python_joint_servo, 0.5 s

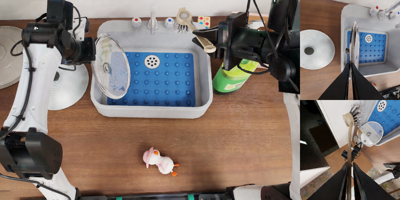R joints 7 88 116 -65 -42 91, 350 -99 443, 51 73 -45, -61 -5 -79, 14. L joints -4 110 110 -69 11 -7, 440 186 222, 35 -21 -91, -3 -98 21, 6. Camera 31 16 894, 36 -2 -93, -3 -100 1
right.servo_j([0.129, 1.538, 2.020, -1.127, -0.726, 1.587])
right.gripper.move(0.014)
left.servo_j([-0.078, 1.916, 1.921, -1.196, 0.186, -0.117])
left.gripper.move(0.006)

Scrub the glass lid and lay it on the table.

right.gripper.move(0.000)
left.servo_j([-0.055, 1.877, 1.910, -1.200, 0.147, -0.090])
left.gripper.move(0.024)
